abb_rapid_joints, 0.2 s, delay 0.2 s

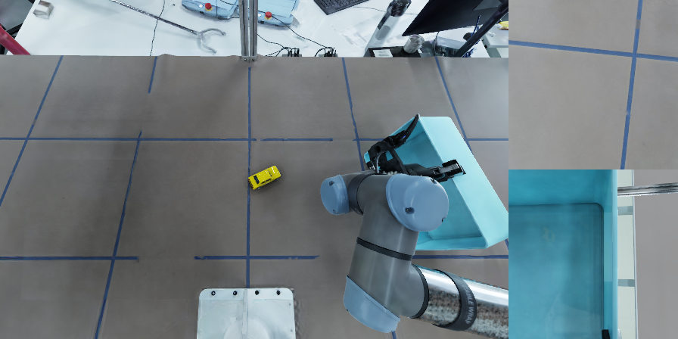R joints 24 -63 112 -171 65 67, 389 -481 237, 21 -97 -14, 2 -13 99, 5. L joints -94 -87 -94 -85 -134 1, 465 867 240, -1 4 -100, 7 -100 -4, 88. Camera 228 -18 691, 35 -1 -94, -1 -100 1
T_ROB_R: MoveAbsJ [23.9,-62.9,111.8,-170.5,65.3,67.4], vmax, fine, tool0;
T_ROB_R: g_MoveTo 4.9;
T_ROB_L: MoveAbsJ [-94.2,-87.5,-93.9,-85.0,-133.9,0.9], vmax, fine, tool0;
T_ROB_L: g_MoveTo 87.6;

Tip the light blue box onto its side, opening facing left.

T_ROB_R: MoveAbsJ [23.8,-62.9,111.2,-169.8,65.5,67.4], vmax, fine, tool0;
T_ROB_R: g_MoveTo 0.1;
